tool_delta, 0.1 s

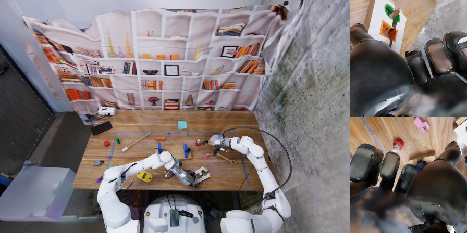R 265 1101 585, -30 94 -18, 52 0 -85, 90, tips 31 -116 242, 31 -225 240, 36 -146 143, 59 -145 137, 72 -151 119. L 163 1234 446, 73 50 46, 54 -1 -84, 91, tips -56 123 225, -58 232 222, -21 159 126, 2 160 127, 18 171 111. Camera 1289, 1 78 62, 100 -2 0

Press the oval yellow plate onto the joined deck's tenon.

R500500500500500500502t500500500i500501500m500500500 L499504503499500502502t500500500i500500500
